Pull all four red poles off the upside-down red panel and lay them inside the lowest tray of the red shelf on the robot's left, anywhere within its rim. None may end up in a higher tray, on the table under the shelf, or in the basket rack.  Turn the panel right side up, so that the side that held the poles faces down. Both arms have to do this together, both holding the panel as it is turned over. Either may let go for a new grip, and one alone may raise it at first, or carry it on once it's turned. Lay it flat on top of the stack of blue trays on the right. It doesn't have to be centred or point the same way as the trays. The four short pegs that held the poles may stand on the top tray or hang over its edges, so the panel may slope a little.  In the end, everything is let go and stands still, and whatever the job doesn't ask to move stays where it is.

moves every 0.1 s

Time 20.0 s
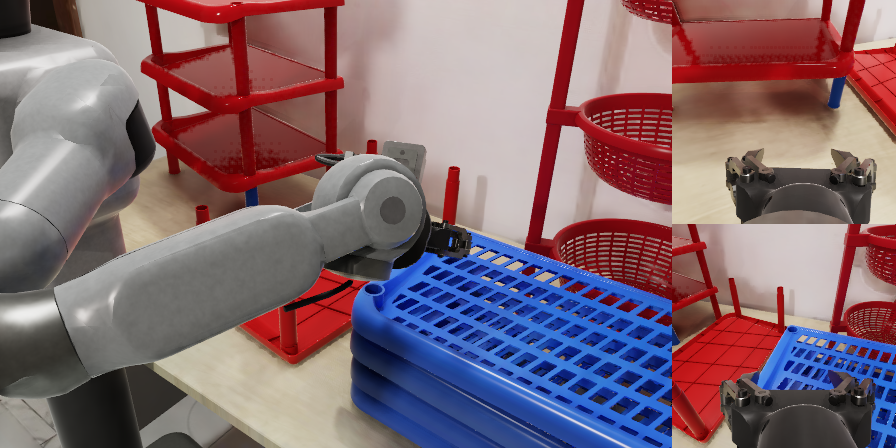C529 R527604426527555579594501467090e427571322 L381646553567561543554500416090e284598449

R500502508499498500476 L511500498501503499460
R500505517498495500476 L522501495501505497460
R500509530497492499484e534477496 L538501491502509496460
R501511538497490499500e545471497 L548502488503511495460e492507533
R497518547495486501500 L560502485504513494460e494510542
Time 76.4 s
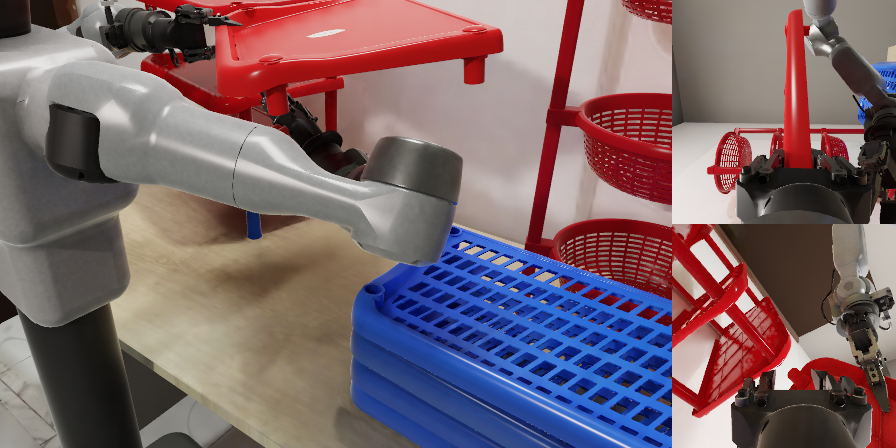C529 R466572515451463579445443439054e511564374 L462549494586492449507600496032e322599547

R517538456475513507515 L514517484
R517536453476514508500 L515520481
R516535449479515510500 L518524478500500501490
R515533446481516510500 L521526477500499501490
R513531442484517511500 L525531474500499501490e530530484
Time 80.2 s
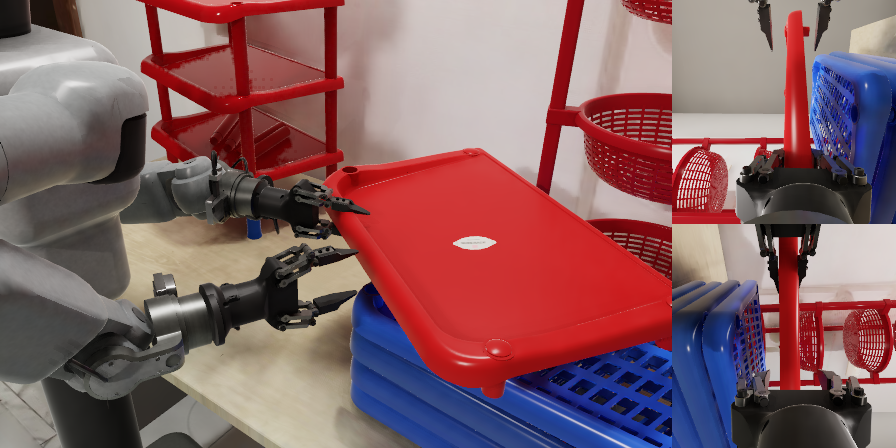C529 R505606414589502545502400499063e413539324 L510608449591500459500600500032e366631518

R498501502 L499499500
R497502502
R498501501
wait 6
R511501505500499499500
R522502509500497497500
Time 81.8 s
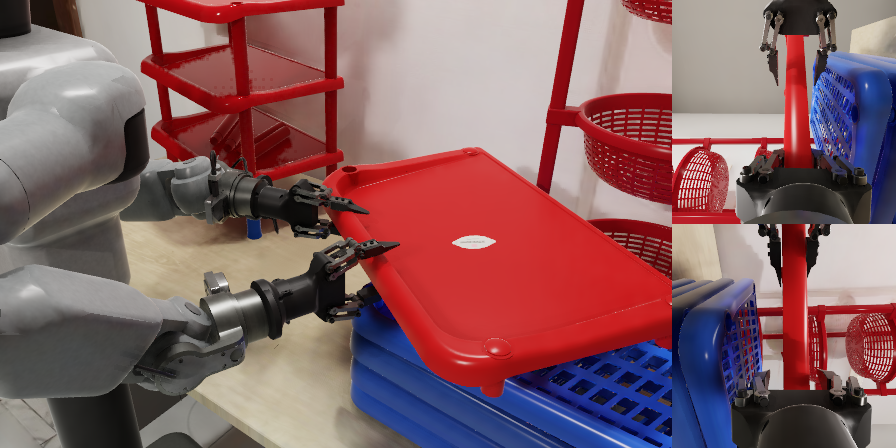C529 R519607421587500549500400499058e418552322 L510608449591500459500600500032e367630520

R504498502500500499460
R501500500500500499460
R501500500500500499467
R501500500500500499468
R501500500500500499468
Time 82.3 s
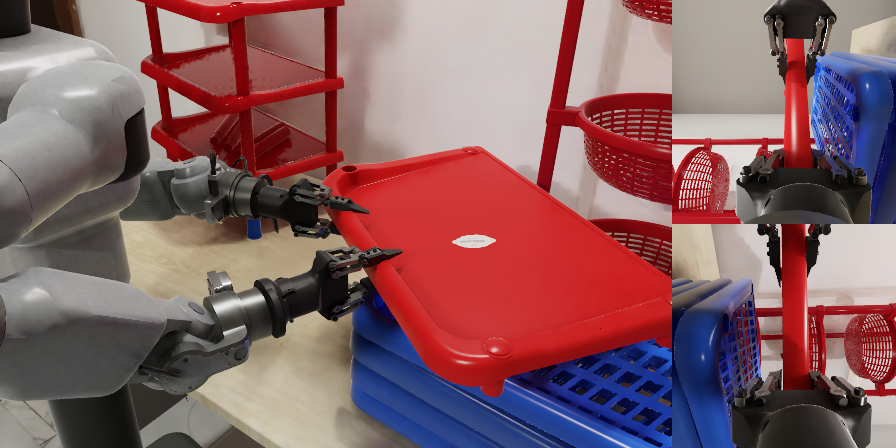C529 R520606421587499549499400499032e418553321 L510608449591500459500600500032e367630520

R501500499499500500468
L500500500500499501523
Re497502500 L500500500501499501523
Re497504500 L501500500501500500519
R501496500 L501503500500500500505
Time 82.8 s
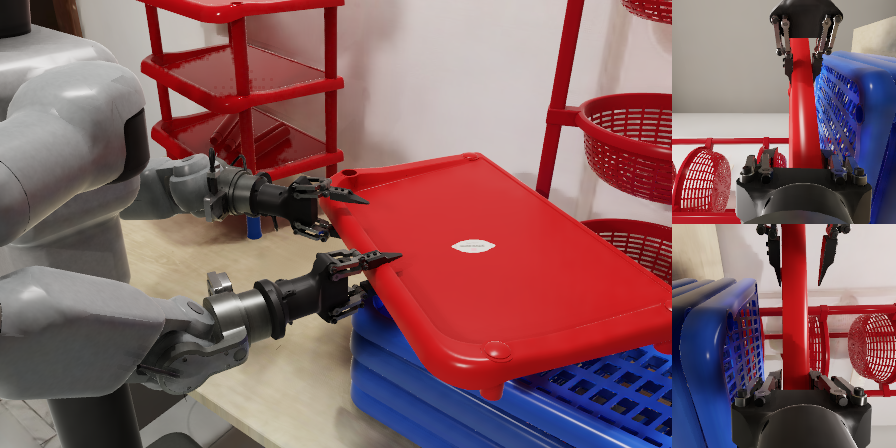C529 R520608421587501549501400500032e417553322 L510606448591500459500600500054e367630520

R501496501 L501505501
R501496501 L500506501
R501496501 L500506500
R501496500 L491505504
R501496499 L482505508
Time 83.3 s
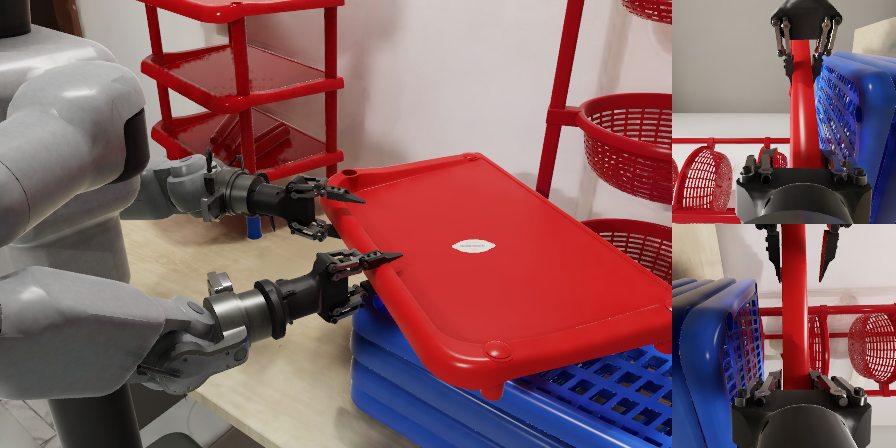C529 R520608421587501549501400500032e417552322 L507606449591499459501600500054e364629522

R501496493501500498490 L469504515502502501500
R502496488502499499490e488494502 L459502520503503501500
R503496477503498500490e485485504 L451500525505504500500
R504496468503498500490 L446498524506507500500
R510497458502497500490 L446498526507508500500
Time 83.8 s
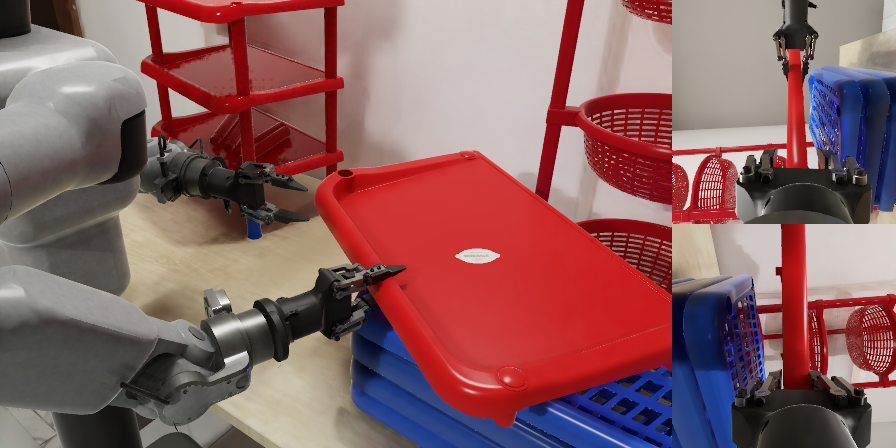C529 R521608411585500553503400494032e414546323 L484605460587502451502600507054e341620534

R514497454503494500490 L446496527508508499500e440462524
R528496454500489499490 L456498524508507499500e450465516
R539496458498485498490 L465500520507506500500
R549494467497483496490 L476502514505505501500
R553494474496482496490 L485502511504504500500
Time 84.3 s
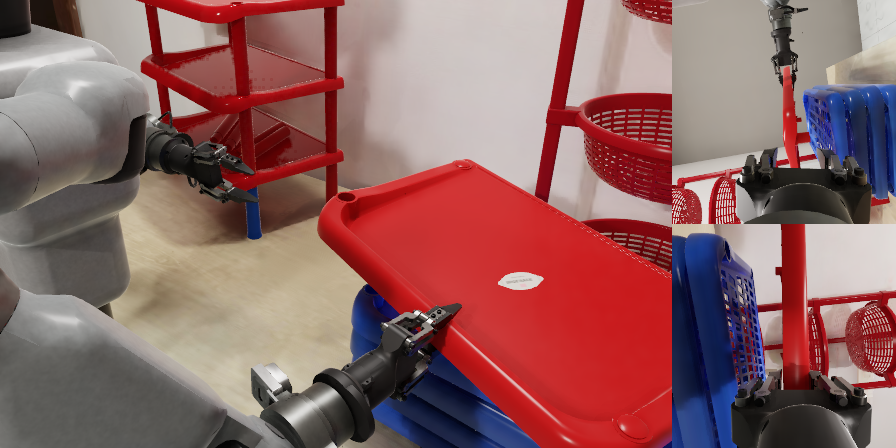C529 R536607391569500572506400494032e427539322 L465602469580505440506598517054e320604543

R554497481496481496490 L489502509503503500500
R554500484496482496490 L491504509503502501500
R546507489498486496490 L494504507503501501500
R538512494499490496490e561518511 L495504506502501501500
R524517499500494498490e548511511 L497504504
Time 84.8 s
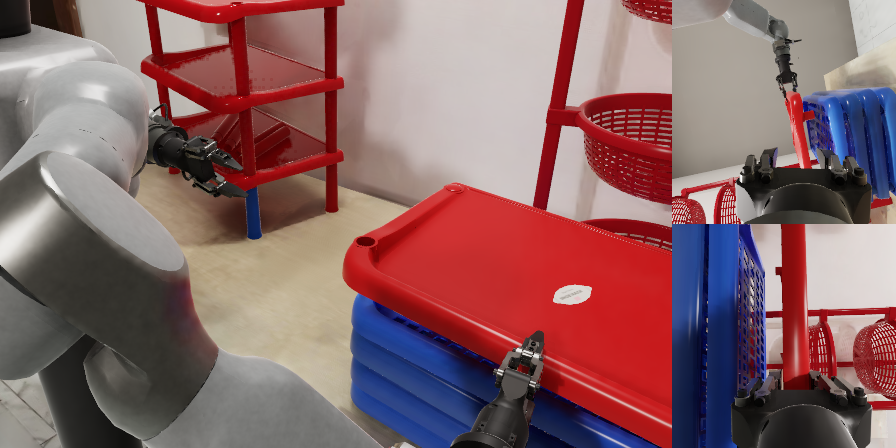C529 R556612384549501587502400500032e454547324 L461602471578507437508598520054e316599544

R513520502499496499490 L499505504
R505514502 L500505503
R505505501 L500505503
R503502502 L500505503
R503503501 L500505503
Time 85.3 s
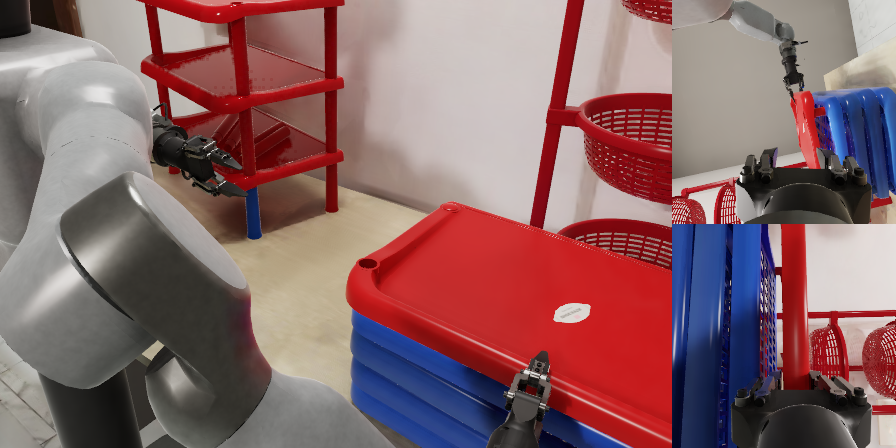C529 R558618385547502588502400501032e462551326 L460602471578507437508598520054e316599544

R502502501 L500505502
R502501501 L500505502
R502501501 L501505502
R502500501 L501504502
L500504502
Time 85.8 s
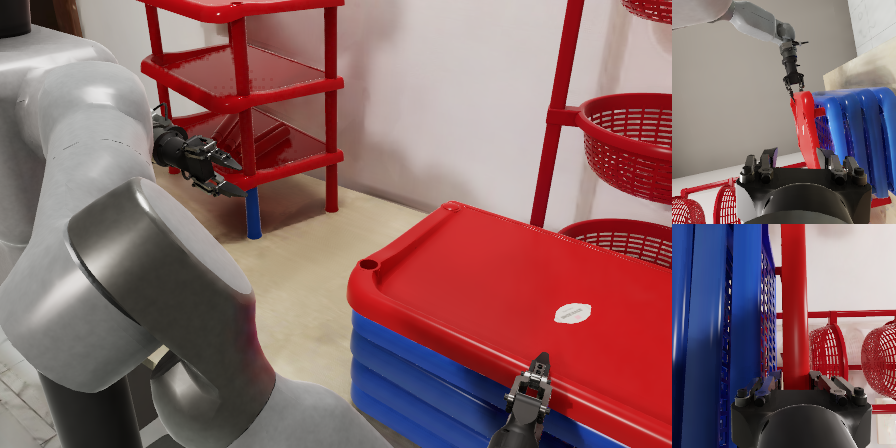C529 R558619385547501588502400500032e462552326 L460602472578507437508598520054e316599544

L500504502
L501504502
L501504502
L500504502
L500504502
L501504502
L501504502
L501504502
L500504502
L500504502
L500503501
L500503501
L500503501
L500503501
L500503501
L500502501
L500502501
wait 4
R500500500500501500523
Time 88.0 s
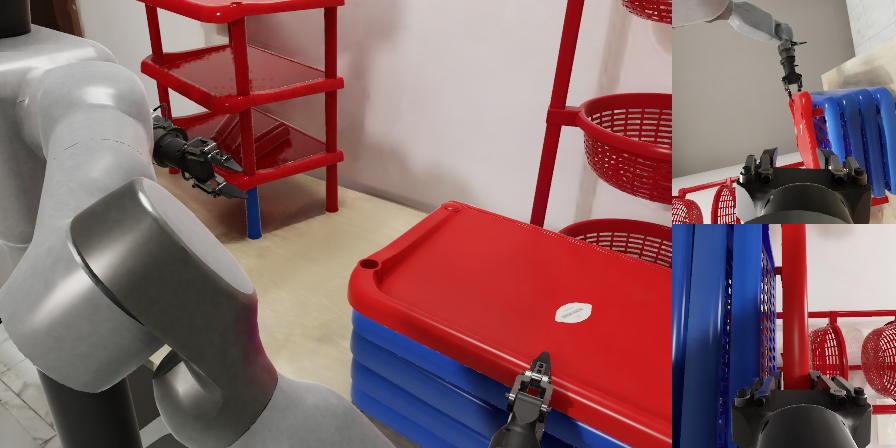C529 R558619385547501588501400501033e462552326 L460603472578508438507598521054e316599544

R500500500500501500523
R499500500501500501520
R499500500501500501506
hold
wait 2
R495499494
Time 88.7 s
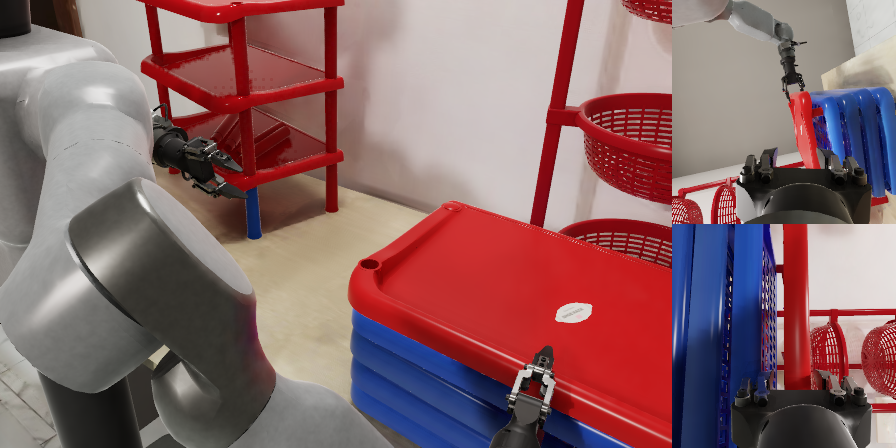C529 R558619384547501588501400501054e462552326 L460603472578508438507598521054e316599544

R491498488
R486500476500502500500
R482501469500504500500
R476502464499508501500
R473501462499511501500
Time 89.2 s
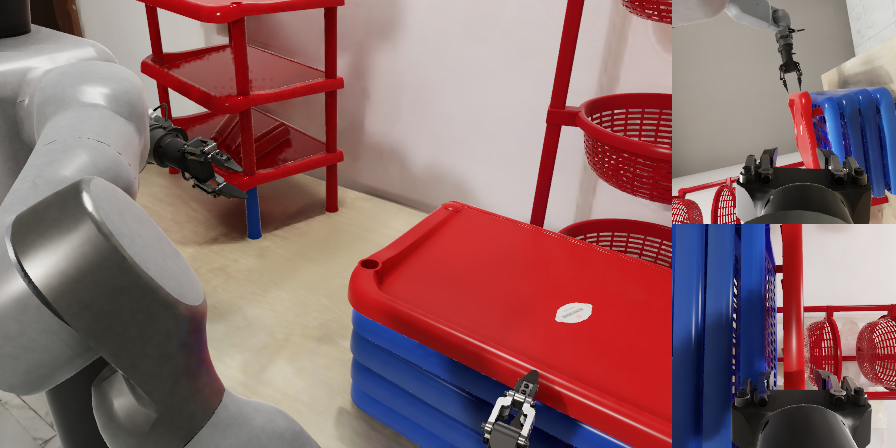C529 R550618372554501584501400500054e454550323 L460603472578508438507598521054e316599544

R476499470500511501500
R481500479500509500500e464497494
R489499491501505500500e477502496
R496497496
R500498500
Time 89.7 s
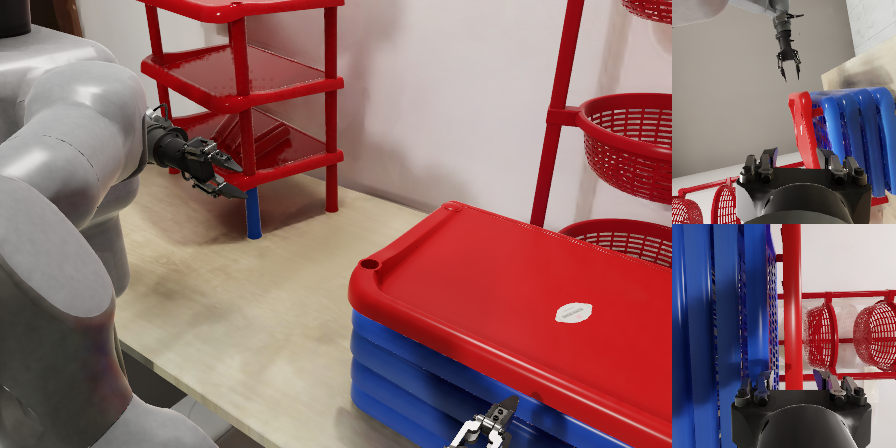C529 R544619365562501578502400500054e443549321 L460603472578508438507598521054e316599544

hold
hold
hold
hold
hold
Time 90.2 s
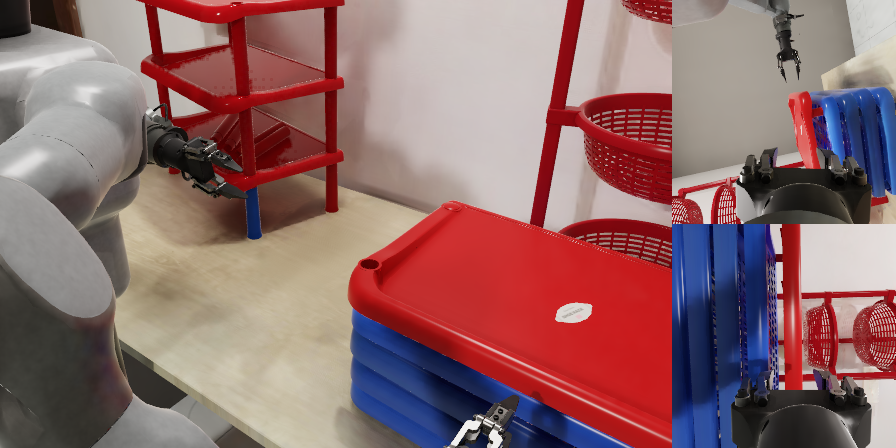C529 R544619365562501578502400500054e443549321 L460603472578508438507598521054e316599544

hold
hold
hold
hold
hold
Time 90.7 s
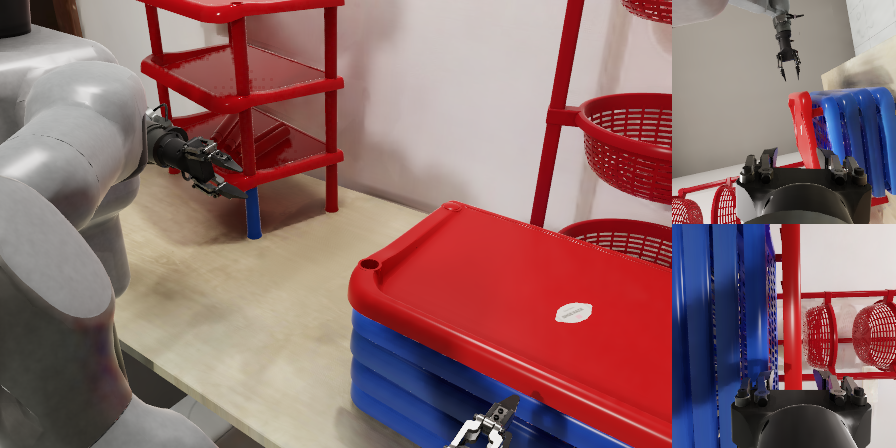C529 R544618365562501578502400500054e443549321 L460603472578508438507598521054e316599544

hold
hold
hold
hold
hold
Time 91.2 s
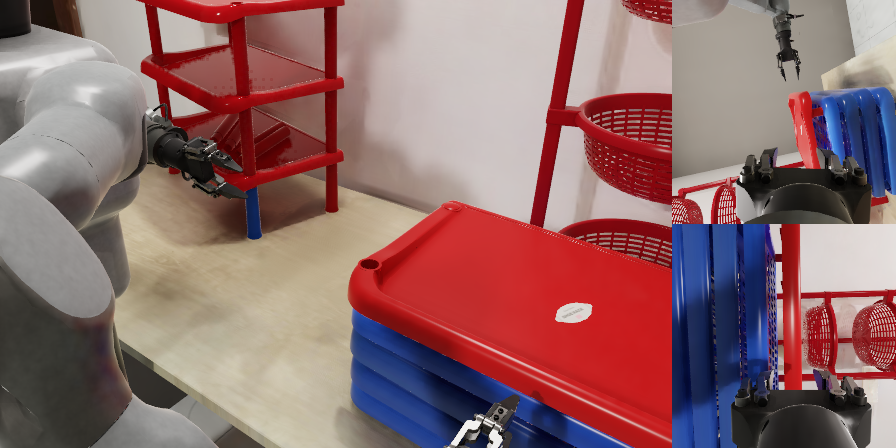C529 R544618365562501578502400500054e443549321 L460603472578508438507598521054e316599544

done
